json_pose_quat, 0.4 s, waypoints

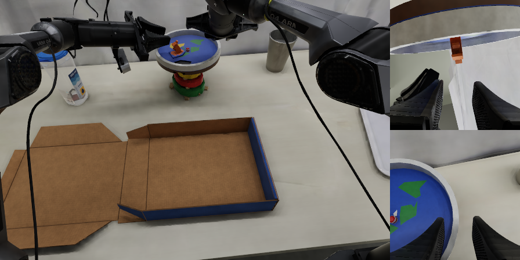R 534 -75 207, 63 -12 -77, -19 -98 0, 27. L 545 77 207, 31 -91 -27, 95 27 18, 29. Camera -49 37 548, 63 -4 -78, -9 -100 -2
{"right": {"position": [0.534, -0.075, 0.207], "rotation": [0.031, 0.936, -0.091, 0.340], "gripper": 0.027}, "left": {"position": [0.545, 0.077, 0.207], "rotation": [0.524, 0.522, 0.600, -0.305], "gripper": 0.029}}

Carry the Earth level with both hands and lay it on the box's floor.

{"right": {"position": [0.533, -0.075, 0.206], "rotation": [0.028, 0.936, -0.092, 0.338], "gripper": 0.028}, "left": {"position": [0.551, 0.081, 0.211], "rotation": [0.507, 0.645, 0.545, -0.172], "gripper": 0.030}}
